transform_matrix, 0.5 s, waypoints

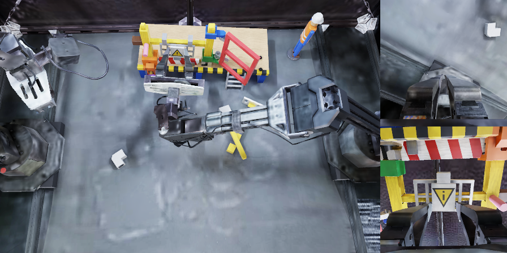R 234 41 158, 100 -9 0, 9 100 4, 35. L 86 330 212, 0 -1 -100, -87 -49 0, 2. Camera -177 20 787, 31 -1 -95, -3 -100 0
right matrix: 0.000 0.086 0.996 0.234 0.035 0.996 -0.086 0.041 -0.999 0.035 -0.003 0.158; gripper: 0.035
left matrix: 0.489 -0.872 0.000 0.086 -0.872 -0.489 -0.010 0.330 0.009 0.005 -1.000 0.212; gripper: 0.002

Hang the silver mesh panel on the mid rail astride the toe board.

right matrix: -0.002 0.076 0.997 0.244 0.015 0.997 -0.076 0.042 -1.000 0.015 -0.003 0.145; gripper: 0.000
left matrix: 0.489 -0.872 0.001 0.086 -0.872 -0.489 -0.013 0.330 0.011 0.005 -1.000 0.212; gripper: 0.001
